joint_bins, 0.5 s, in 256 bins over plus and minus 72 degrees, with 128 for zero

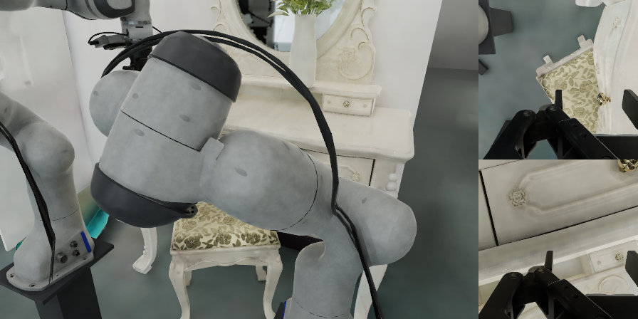R joints -20 -57 83 -148 21 176 63, 359 97 774, 86 20 -46, -8 96 28, 75. L joints -23 -41 8 -138 5 96 71, 329 291 850, 0 0 -100, 100 0 0, 63. Camera -506 -416 1098, 83 38 -41, 41 -91 0

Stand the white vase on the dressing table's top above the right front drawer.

116 137 110 135 118 131 108 254 128 128 128 128 128 128 128 185
